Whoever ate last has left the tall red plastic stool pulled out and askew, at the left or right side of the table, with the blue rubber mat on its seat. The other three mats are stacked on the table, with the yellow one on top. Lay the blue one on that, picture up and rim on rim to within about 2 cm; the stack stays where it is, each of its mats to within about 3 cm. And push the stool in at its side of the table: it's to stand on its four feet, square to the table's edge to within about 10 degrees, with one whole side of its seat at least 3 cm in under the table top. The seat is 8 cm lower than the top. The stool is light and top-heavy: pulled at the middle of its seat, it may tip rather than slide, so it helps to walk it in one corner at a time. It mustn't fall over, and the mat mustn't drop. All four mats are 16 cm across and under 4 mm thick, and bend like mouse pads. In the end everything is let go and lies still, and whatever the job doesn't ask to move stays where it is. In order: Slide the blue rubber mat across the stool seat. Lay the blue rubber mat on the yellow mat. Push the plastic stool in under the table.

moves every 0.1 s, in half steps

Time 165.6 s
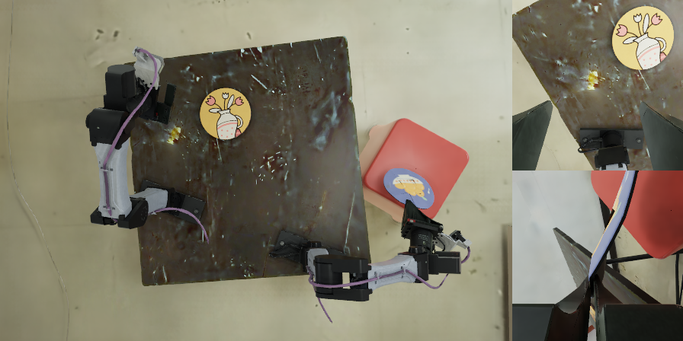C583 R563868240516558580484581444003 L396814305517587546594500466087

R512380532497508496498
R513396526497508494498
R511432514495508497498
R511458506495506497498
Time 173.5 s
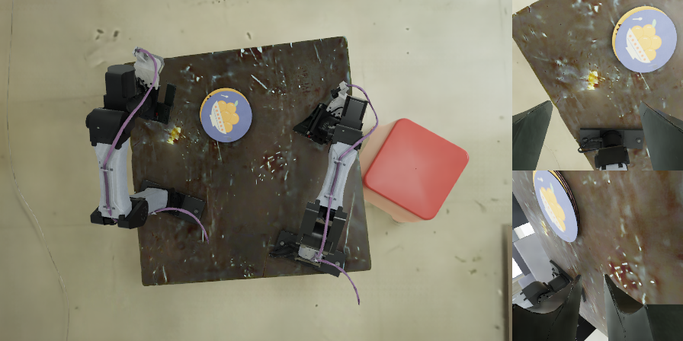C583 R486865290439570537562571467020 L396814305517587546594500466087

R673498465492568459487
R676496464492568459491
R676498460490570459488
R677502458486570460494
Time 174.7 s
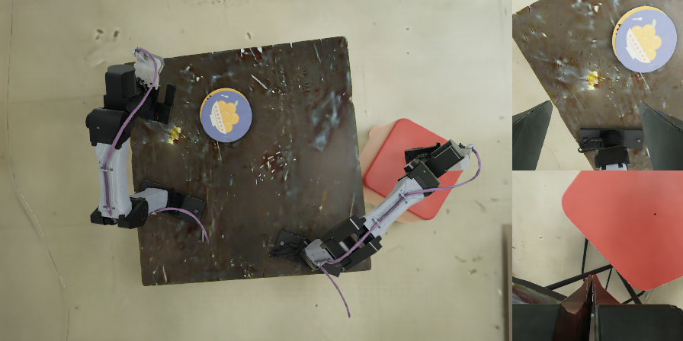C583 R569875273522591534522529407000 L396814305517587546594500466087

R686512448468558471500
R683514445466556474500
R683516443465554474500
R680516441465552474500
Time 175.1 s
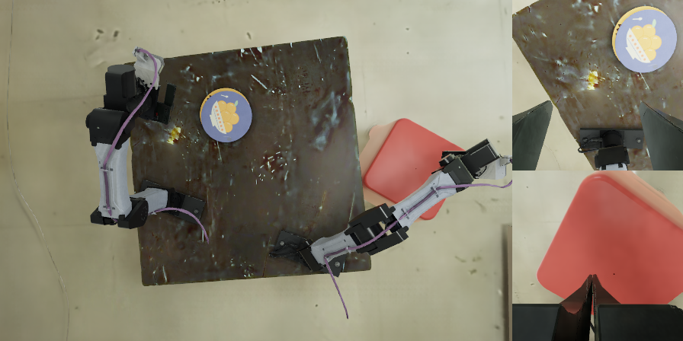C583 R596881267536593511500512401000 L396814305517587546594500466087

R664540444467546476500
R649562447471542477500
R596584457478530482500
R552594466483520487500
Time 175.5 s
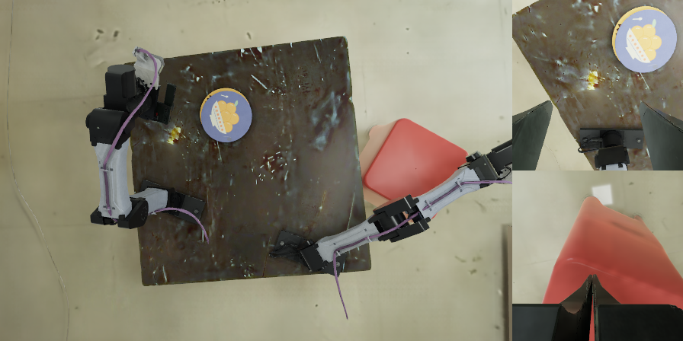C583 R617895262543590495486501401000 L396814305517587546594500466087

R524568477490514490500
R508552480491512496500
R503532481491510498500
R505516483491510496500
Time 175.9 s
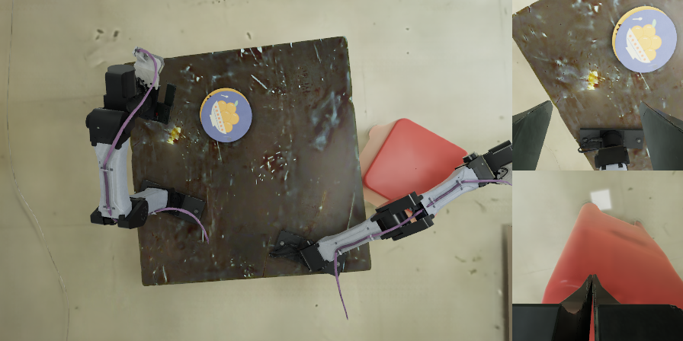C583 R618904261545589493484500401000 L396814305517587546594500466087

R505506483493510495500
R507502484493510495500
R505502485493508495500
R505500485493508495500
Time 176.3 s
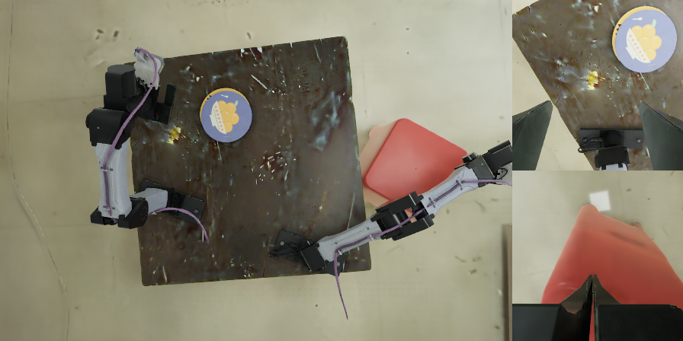C583 R618904261545589492483500401000 L396814305517587546594500466087

R504502487493508497500
R502500491495506497500
R501500496
hold
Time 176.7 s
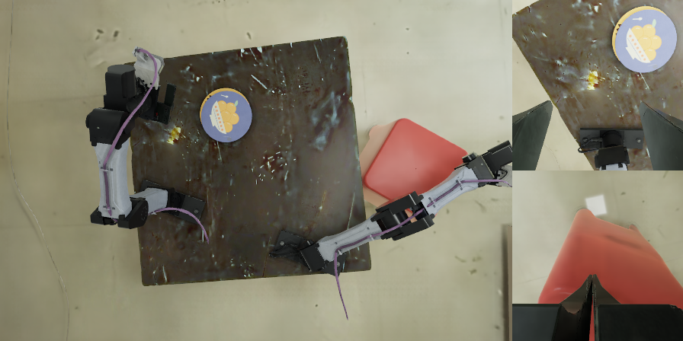C583 R619904259547588488480498402000 L396814305517587546594500466087

hold
hold
hold
R500530500
R500560498
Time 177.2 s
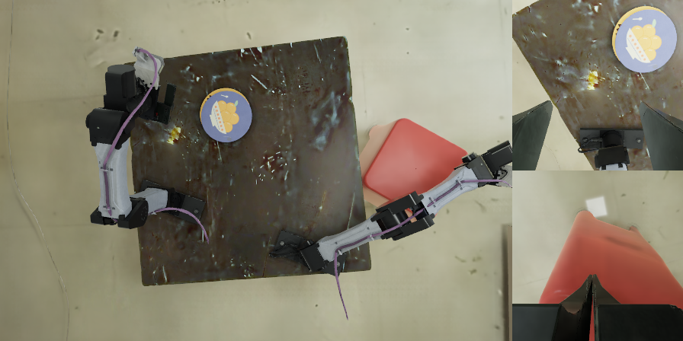C583 R620905259548587489480498402000 L396814305517587546594500466087

R493576497501498504500
R483582497499498506500
R475552509
R472522522
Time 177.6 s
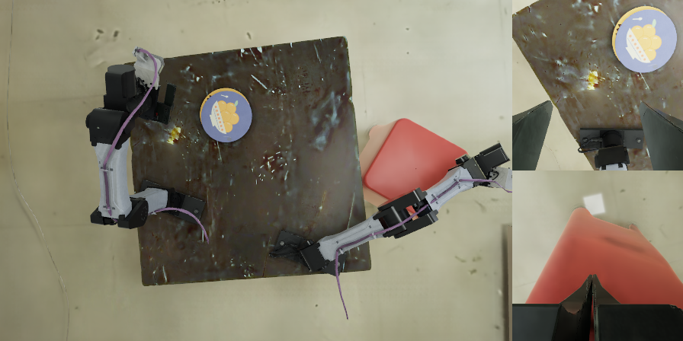C583 R617917258546588487479497402000 L396814305517587546594500466087

R470504536
R460500555
R449500573505494503500
R441504587507492505500
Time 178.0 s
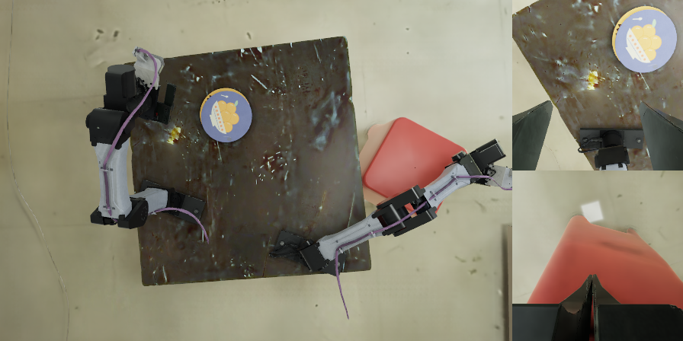C583 R617917260549585483475495403000 L396814305517587546594500466087

R434508592508490509500
R434510590508490509500
R435512588508490511500
R437514583506492511500
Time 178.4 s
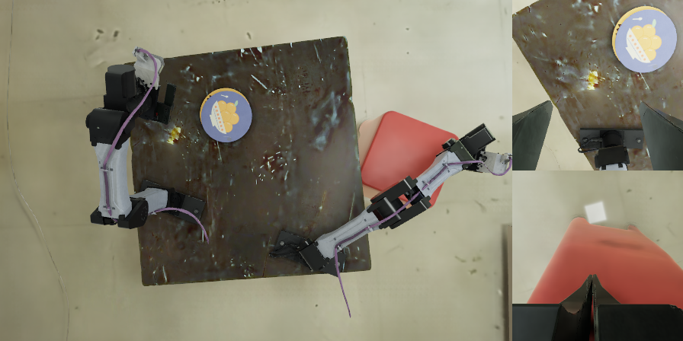C583 R611917270550585484476496403000 L396814305517587546594500466087

R436514581506492509500
R438518581506492509500
R436518579506492509500
R433522578504494511500
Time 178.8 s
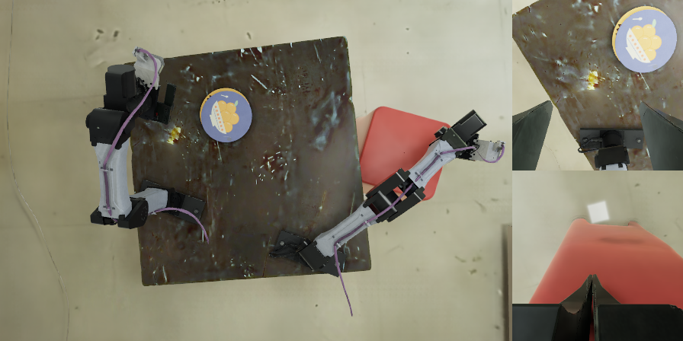C583 R606916278551585485477497403000 L396814305517587546594500466087

R431522576504494511500
R429522577504494511500
R426522573504492511500
R424524572504492511500
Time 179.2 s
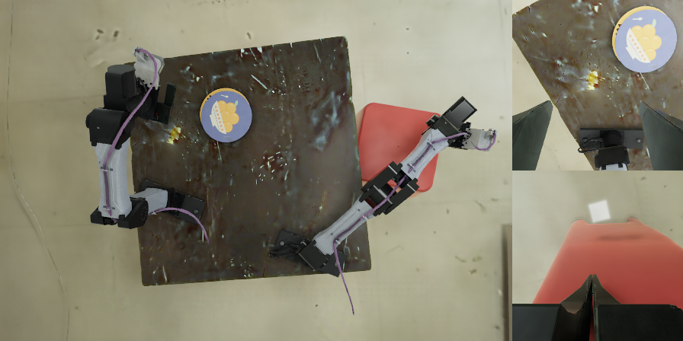C583 R600916286551584485477497403000 L396814305517587546594500466087

R419524568504494511500
R419526566504494511500
R417526567505494513500
R417528565503494514500
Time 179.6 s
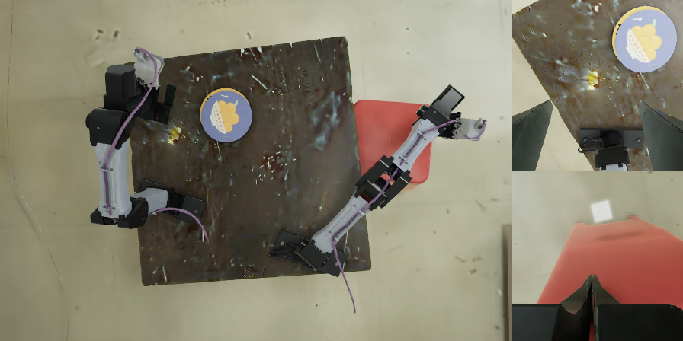C583 R594915294552584486477498403000 L396814305517587546594500466087

R414528561503494514500
R412528560503494514500
R409530556503494514500
R409530554503494514500
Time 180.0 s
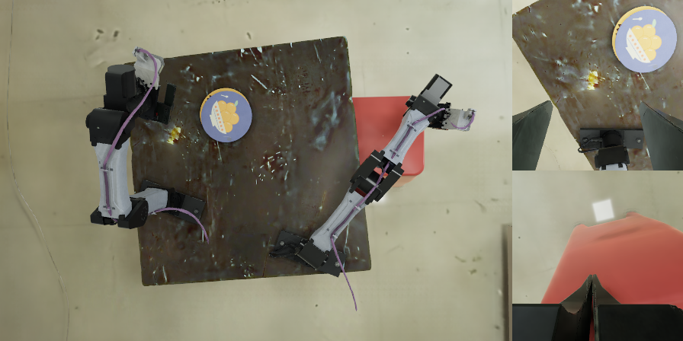C583 R586915301553584486477499403000 L396814305517587546594500466087

R412530549503494514500
R415532545501494516500
R441520530501494516500
R465510517501494516500
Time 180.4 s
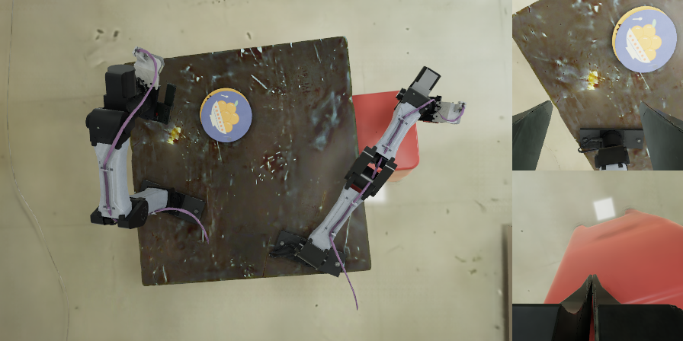C583 R581914305553584486477498403000 L396814305517587546594500466087

R486488503501494514514
R499466496503494514508
R505442483502494512525
R506420477504492509519
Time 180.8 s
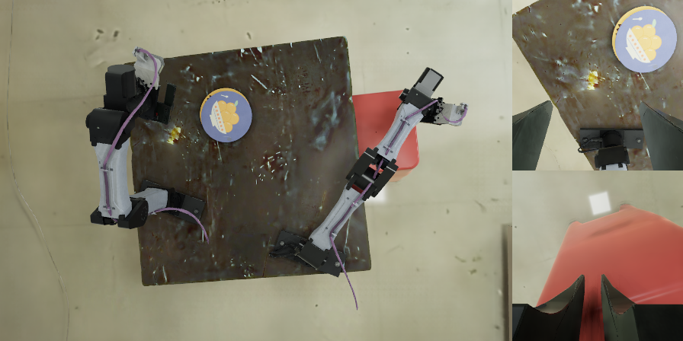C583 R580913302549586484477495403022 L396814305517587546594500466087

R507392470505492507535
R511370471509492502524
R517356474512492500536
R519356472510494498523
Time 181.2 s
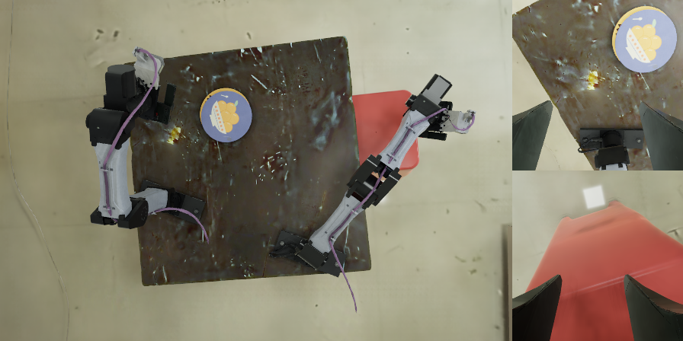C583 R581902295545588484478493403068 L396814305517587546594500466087

R517372474510494498526
R514390477508494498514
R506420487508494498508
R502438498508494498500
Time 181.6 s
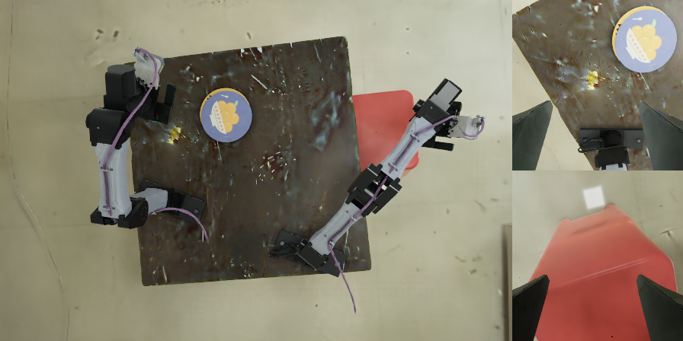C583 R583892291545588484478493403087 L396814305517587546594500466087

R501448504508494498500
R502450508508494498500
R503450507509496496500
R503450507509496496500
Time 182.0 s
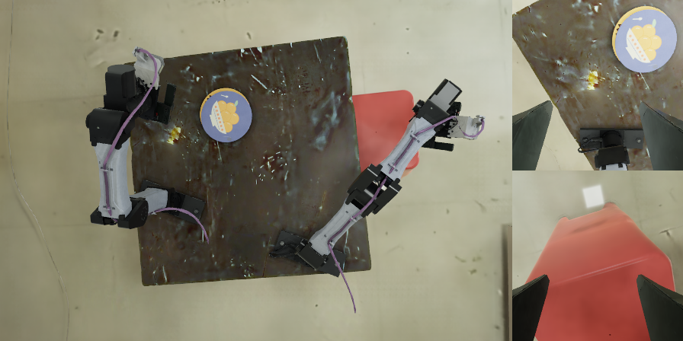C583 R583891291545588485479494402087 L396814305517587546594500466087

R503452507507496497500
R505464505506498497500
R503484504
R503496504
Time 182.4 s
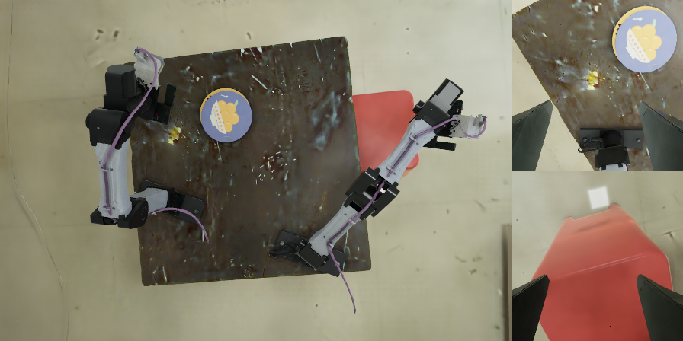C583 R583886291546588487481496402087 L396814305517587546594500466087

R503496504
R505496503
hold
hold
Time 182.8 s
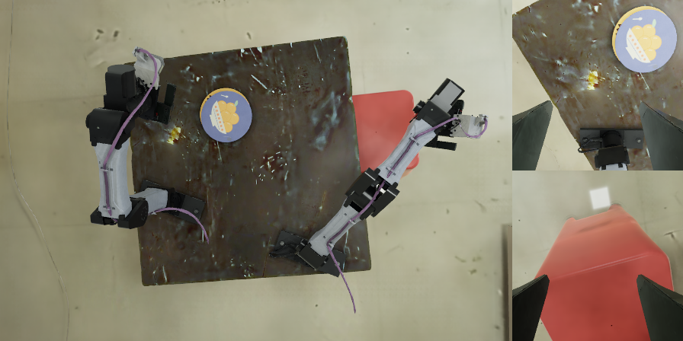C583 R584885292547588488480497402087 L396814305517587546594500466087

R500504500
R500506500
R500506500
R500506500
R498508498
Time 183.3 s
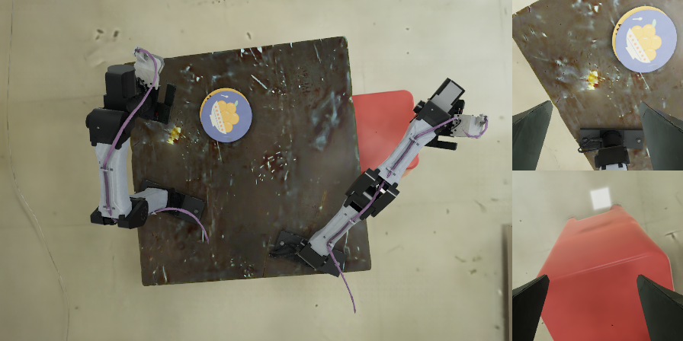C583 R584885292547588489480498402087 L396814305517587546594500466087

R498508498
R498508498
R498508498
R498508498
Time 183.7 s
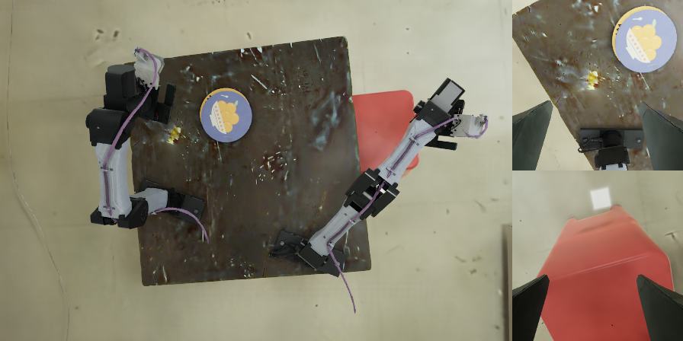C583 R584885292547588489480498402087 L396814305517587546594500466087

R498508498
R498508498
R498508498
R498508498
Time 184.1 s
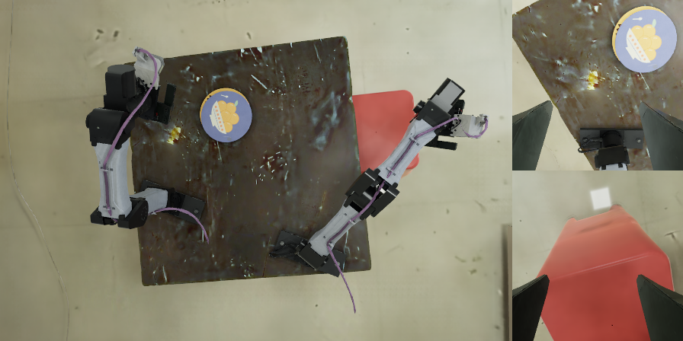C583 R584885292547588489480498402087 L396814305517587546594500466087

R498508498
R498506498
R498506498
R500506498
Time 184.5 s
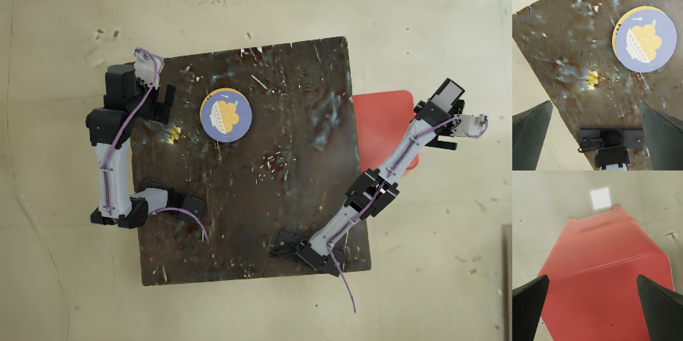C583 R584885292547588489480498402087 L396814305517587546594500466087

R500506498
R500506498
R498506498
R500506498
done
